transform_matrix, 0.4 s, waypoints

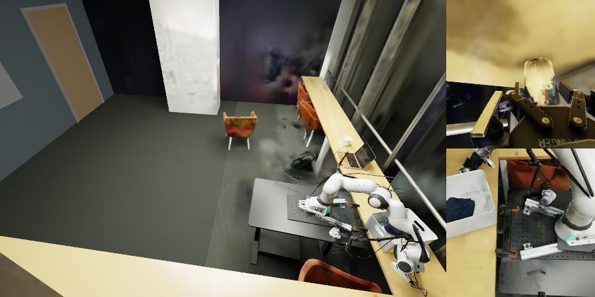R 626 -325 33, 59 52 -62, -66 75 0, 76. Camera -586 -1396 1734, -21 75 -63, 96 27 0
matrix: -0.467 -0.656 0.593 0.626 -0.402 0.755 0.519 -0.325 -0.788 0.004 -0.616 0.033; gripper: 0.076

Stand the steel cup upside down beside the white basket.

matrix: -0.468 -0.656 0.593 0.626 -0.402 0.755 0.518 -0.327 -0.787 0.004 -0.617 0.034; gripper: 0.088
